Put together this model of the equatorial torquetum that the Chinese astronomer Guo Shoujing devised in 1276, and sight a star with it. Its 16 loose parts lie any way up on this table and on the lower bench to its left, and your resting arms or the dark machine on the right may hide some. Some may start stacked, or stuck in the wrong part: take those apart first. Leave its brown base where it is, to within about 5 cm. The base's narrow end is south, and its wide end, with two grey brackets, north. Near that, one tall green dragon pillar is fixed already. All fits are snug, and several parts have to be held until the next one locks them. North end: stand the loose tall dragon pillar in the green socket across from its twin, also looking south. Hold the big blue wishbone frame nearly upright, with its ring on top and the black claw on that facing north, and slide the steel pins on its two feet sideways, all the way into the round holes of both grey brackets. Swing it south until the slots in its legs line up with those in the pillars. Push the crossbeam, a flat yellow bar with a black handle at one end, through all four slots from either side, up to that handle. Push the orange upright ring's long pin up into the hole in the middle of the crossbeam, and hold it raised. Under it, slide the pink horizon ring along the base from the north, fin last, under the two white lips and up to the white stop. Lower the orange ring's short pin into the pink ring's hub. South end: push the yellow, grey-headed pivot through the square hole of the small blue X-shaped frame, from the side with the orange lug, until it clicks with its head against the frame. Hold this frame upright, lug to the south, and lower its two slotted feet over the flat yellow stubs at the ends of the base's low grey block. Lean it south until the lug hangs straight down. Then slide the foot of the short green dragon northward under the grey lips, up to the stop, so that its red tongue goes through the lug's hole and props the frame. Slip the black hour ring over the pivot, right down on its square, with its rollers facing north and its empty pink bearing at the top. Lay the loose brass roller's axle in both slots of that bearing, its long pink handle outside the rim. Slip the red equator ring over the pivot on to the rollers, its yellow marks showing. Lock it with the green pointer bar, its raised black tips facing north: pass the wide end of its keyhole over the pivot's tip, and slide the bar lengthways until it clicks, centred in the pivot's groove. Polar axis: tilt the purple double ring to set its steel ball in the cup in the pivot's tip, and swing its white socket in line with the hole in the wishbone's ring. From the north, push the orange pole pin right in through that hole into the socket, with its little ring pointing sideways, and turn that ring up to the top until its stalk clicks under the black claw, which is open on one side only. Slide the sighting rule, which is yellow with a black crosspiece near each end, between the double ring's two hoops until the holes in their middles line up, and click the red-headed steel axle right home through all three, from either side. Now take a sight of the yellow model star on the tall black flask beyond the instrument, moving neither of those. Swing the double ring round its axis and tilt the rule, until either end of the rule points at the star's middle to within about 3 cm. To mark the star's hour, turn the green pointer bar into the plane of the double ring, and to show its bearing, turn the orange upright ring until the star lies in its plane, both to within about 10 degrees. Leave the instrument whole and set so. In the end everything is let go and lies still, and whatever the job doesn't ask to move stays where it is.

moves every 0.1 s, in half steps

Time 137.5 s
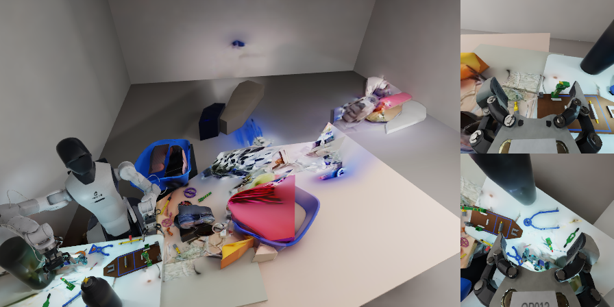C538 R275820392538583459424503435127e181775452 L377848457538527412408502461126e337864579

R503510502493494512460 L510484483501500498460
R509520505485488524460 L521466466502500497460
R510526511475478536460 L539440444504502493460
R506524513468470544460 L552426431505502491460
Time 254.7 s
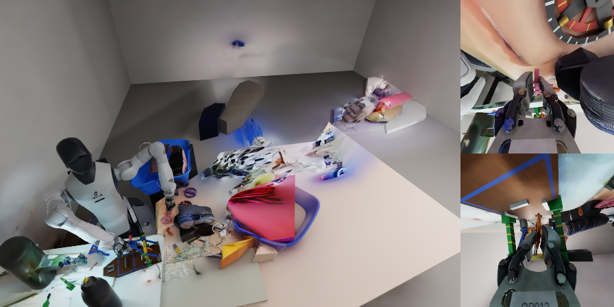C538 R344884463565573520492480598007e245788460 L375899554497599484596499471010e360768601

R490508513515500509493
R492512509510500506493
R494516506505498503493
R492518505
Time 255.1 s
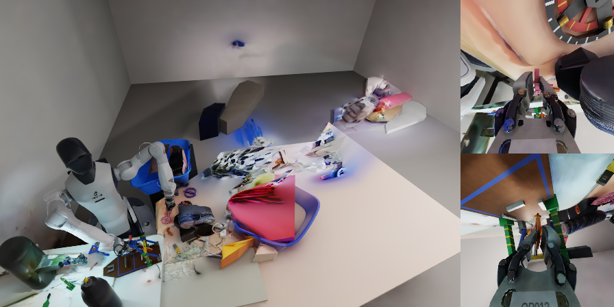C538 R344883464563573524492475596007e245790460 L375899554497599484596499471010e360768601

R491520504
R491518504
R491518504e507500507
R491518504e507500507
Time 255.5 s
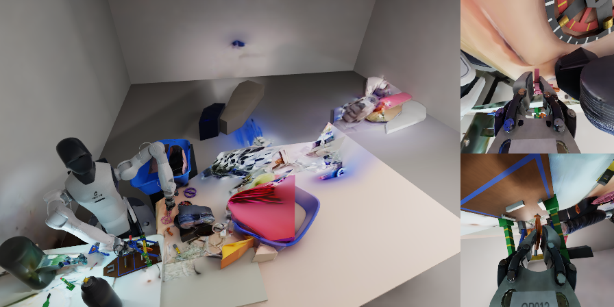C538 R344884464564573525492474596007e245790460 L375899554497599484596499471010e360768601

R489518503
R489516503
R489516503
R489516503
R489516503
R489516503
R489516503
R489516503
R489516503
R489516503
R489514503
R491512504500506504493
R492510502499512506493
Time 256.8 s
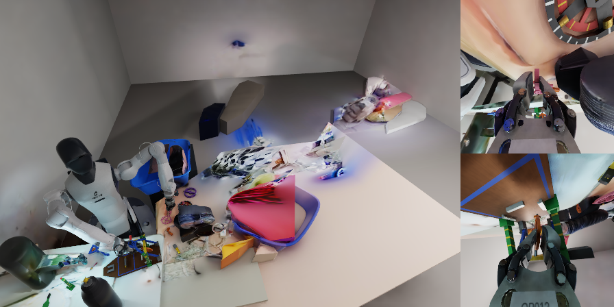C538 R344884464564573523495474597007e246789461 L375899554497599484596499471010e360768601

R495508501498514508493
R496506500499514506493
R496502500499514506493
R497500498499514506493
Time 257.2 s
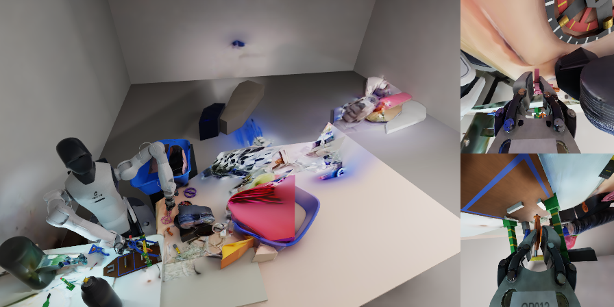C538 R345884465564575516506475597008e246787462 L375899554497599484596499471010e360768601

R497502493493508503493
R499504490488502500493
R498504487487498499493
R498504487487498499493
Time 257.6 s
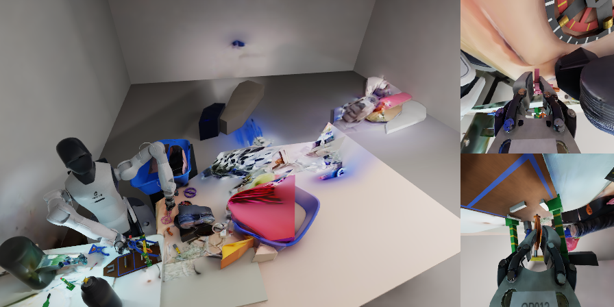C538 R345884464564576510506482598008e247786464 L375899554497599484596499471010e360768601

R498504487488498497493
R498502487486498496493
R499502486486500496493
R501502487487500499493
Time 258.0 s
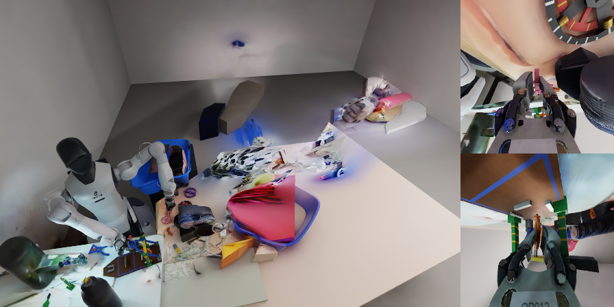C538 R345885463566575504505490599008e248785465 L375899554497599484596499471010e360768601

R500500488487498499493e496502495
R498500487488498497493e494504491
R502498489490500496493
R500500488489500498493
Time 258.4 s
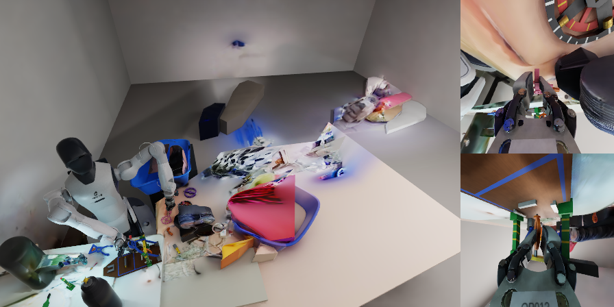C538 R345885461567575499503498600008e248785465 L375899554497599484596499471010e360768601

R499500490494500499493
R500500493
R499500495
R499500495
R499500495
R499500495
R499500495
R499500495
R499500495
R499500495
R499500495
R499500495
R500500496
R500496496500498500493 L491474499499512502490
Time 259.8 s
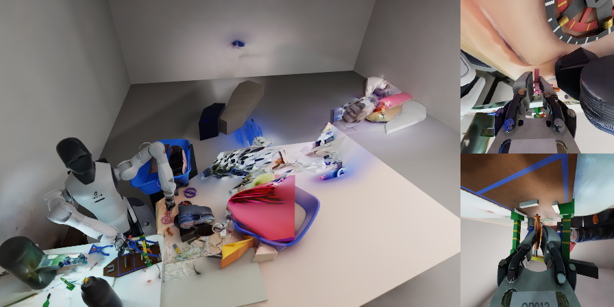C538 R345885461567574498502500600007e248785465 L375899554497599484596499471010e360768601

R500492496500494500493 L482448496500524504490
R500488496500492500493 L493426470498542508490
R499486497500492500493 L506418445494556510490
R499486497500494500493 L528414416489564507490
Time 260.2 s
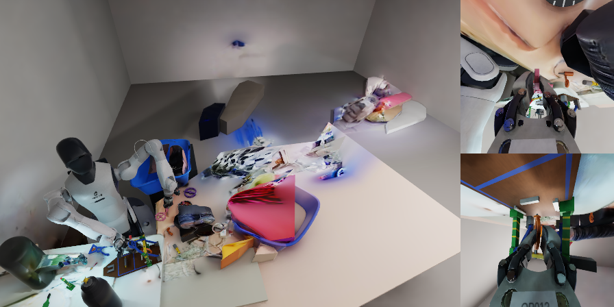C538 R345883461567574503497499600007e247784464 L371884548483598486580505440010e356761598

R499486497501494503493e488500488 L538414404488566509490
R499492497e489504487 L546422390486558508490e528520466
R503494499 L552430384484548507490e533520438
R504496500 L559448388491532504490
